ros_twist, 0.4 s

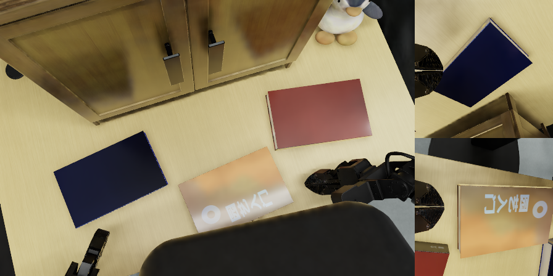R 121 -241 87, 17 47 -87, 97 7 23, 0. L 153 257 147, 59 -28 -75, 57 -51 64, 0. Camera 147 16 969, 17 -5 -98, -30 -95 0

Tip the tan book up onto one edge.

right_twist: {linear: {x: -0.005, y: 0.009, z: -0.004}, angular: {x: -0.04, y: 0.00, z: 0.05}}
right_gripper: {position: 0.000}
left_twist: {linear: {x: -0.093, y: -0.206, z: -0.077}, angular: {x: -0.57, y: 0.55, z: 0.68}}
left_gripper: {position: 0.000}
